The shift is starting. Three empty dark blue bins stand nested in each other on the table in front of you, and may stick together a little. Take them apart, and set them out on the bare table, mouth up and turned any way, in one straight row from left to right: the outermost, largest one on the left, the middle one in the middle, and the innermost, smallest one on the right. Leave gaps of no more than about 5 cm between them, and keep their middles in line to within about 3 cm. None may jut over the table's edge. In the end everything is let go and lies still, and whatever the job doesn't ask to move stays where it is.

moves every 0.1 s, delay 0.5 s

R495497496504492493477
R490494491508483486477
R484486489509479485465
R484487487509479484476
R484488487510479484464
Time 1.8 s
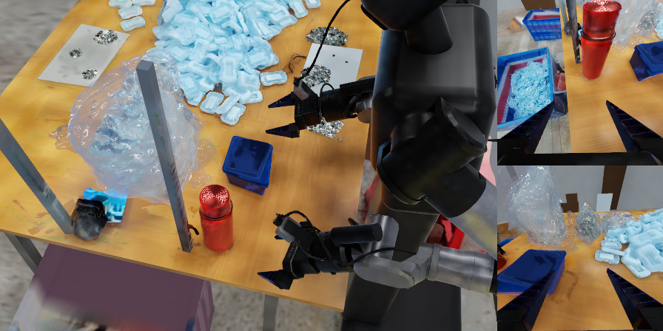C551 R511758507405529507509503600104e638706498 L509757395425559531539501592104e620693353

R485489488510479485475
R485491489509479485464
R485493490509479484476
R485495492510479484484
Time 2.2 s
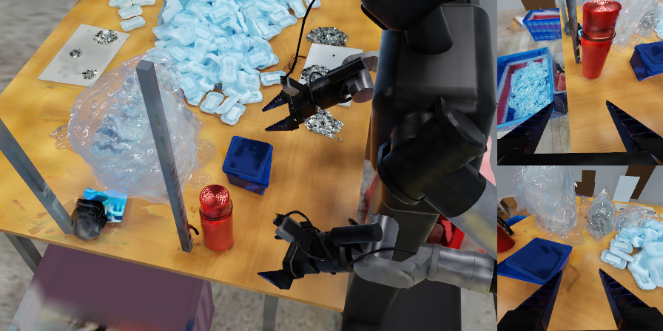C551 R508757504413549491486494599067e631703518 L509757395425559531539501592104e620693353

R485495493511479484495
R485497493510480484500
R484499493510480484500
R485502493509480484500
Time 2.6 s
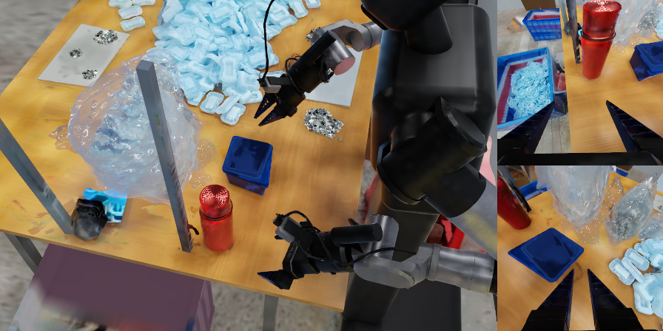C551 R502754499436572473451490587017e604692542 L509757395425559531539501592104e620693353

R486502493509481484500
R487505494510481483500
R488507493510481483500
R491511494507488488500
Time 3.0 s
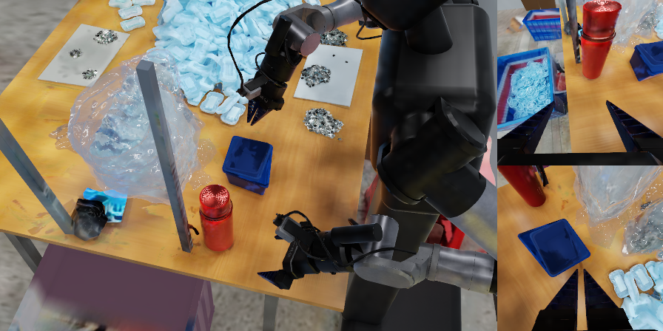C551 R498753496462587470428492569013e580686546 L509757395425559531539501592104e620693353

R493515495504494493500
R498511499502497497500
R499503500
hold
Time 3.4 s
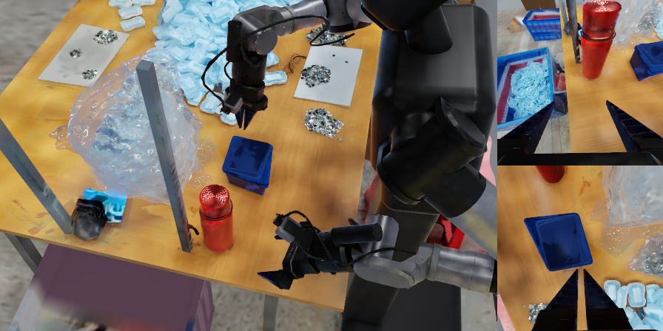C551 R493755492496597477409506541013e555683534 L509757395425559531539501592104e620693353

hold
hold
R500501500501512499500
R500501500502524499500
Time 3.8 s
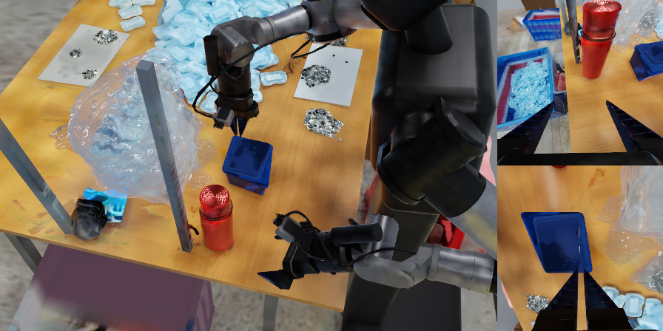C551 R491759490503598480407511536013e547682526 L509757395425559531539501592104e620693353

R500501498502527499500
R501501497502527499500
R500501497502527499500
R501501497502527499500
R501501497502527499500
R501501497502527499500
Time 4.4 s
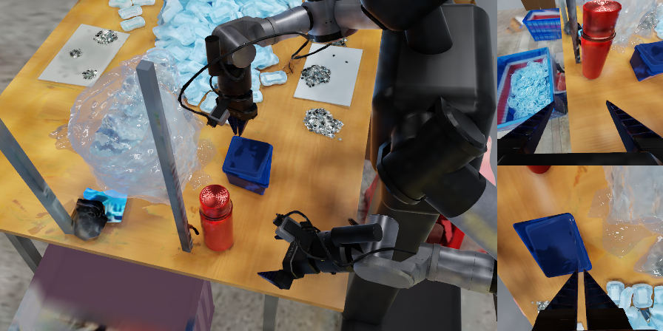C551 R490759491500598482418510557013e547683526 L509757395425559531539501592104e620693353

R500501498502527498500e498500497
R500501498502527498500e497498497
R500500498503527499500
R500500498503527499500
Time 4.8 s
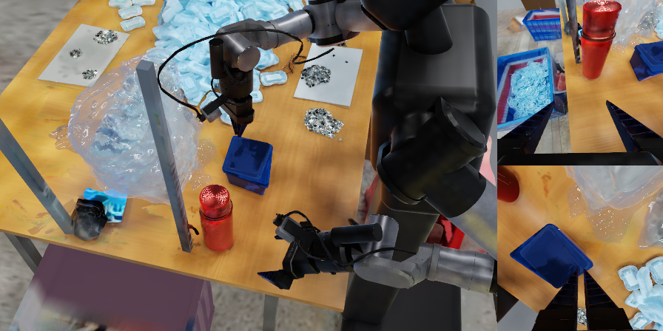C551 R490759491494599488448508585013e548685525 L509757395425559531539501592104e620693353

R500501497502527499500
R500501498502528499500
R501501498502528499500
R501501498502527498500
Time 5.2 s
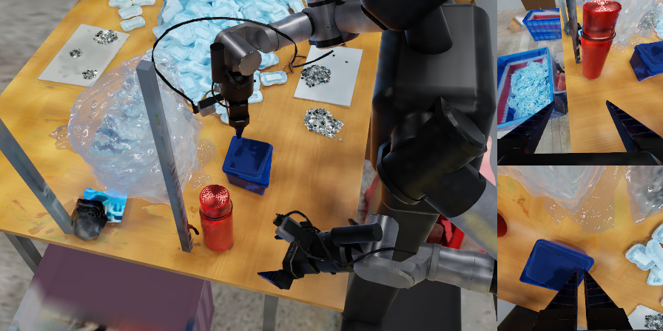C551 R490760490493600494487505599013e548686524 L509757395425559531539501592104e620693353

R501501499502527498500e494496495
R500501499503528499500e493494496
R499500500504527499500
R500501498503527498500
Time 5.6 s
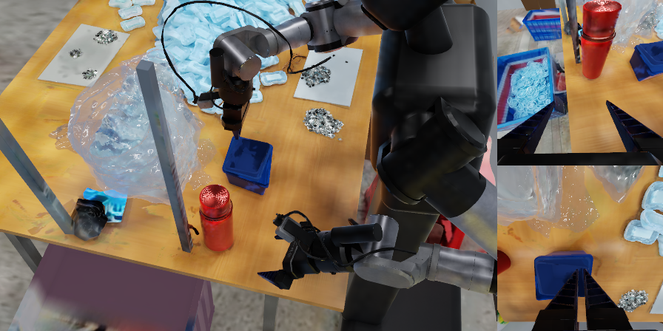C551 R490759489493600502533501594013e546687521 L509757395425559531539501592104e620693353

R500501498502527499500
R500500499502528499500
R501500499502528499500e494495495
R500500498503528499500e493493495
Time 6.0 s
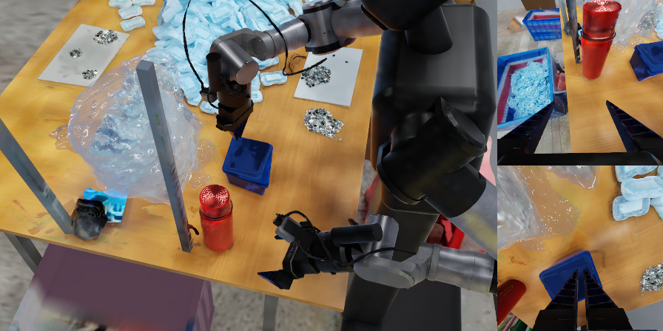C551 R491760489497600508568496573013e544687518 L509757395425559531539501592104e620693353

R499500500503527499500
R501501498502527498500
R500501498502528498500
R500500498503528499500
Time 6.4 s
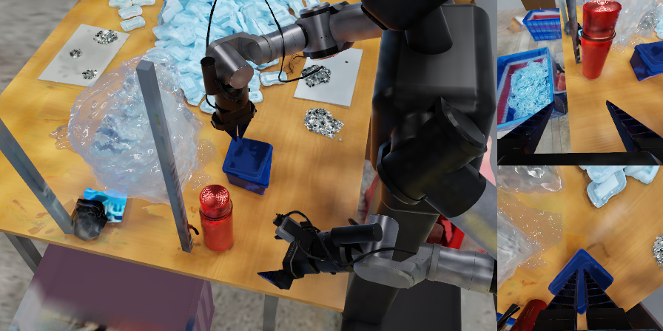C551 R491760488502599512590493543013e543687515 L509757395425559531539501592104e620693353

R500500498503528499500e494493496
R500500498502527499500e494492497
R500507502502515499500
R503514502500504499500
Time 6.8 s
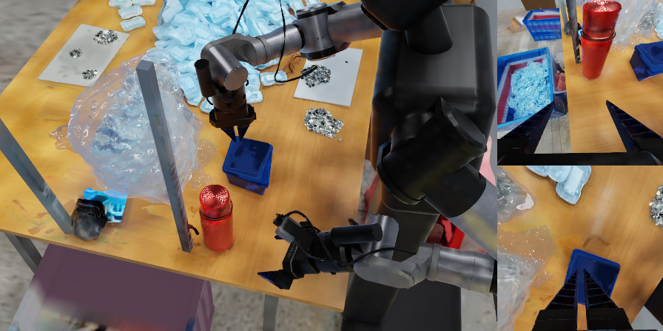C551 R491761488510599513600490498013e540685512 L509757395425559531539501592104e620693353

R504517501
R505519503
R504512501500500500487
R503505500500500500487e499496503
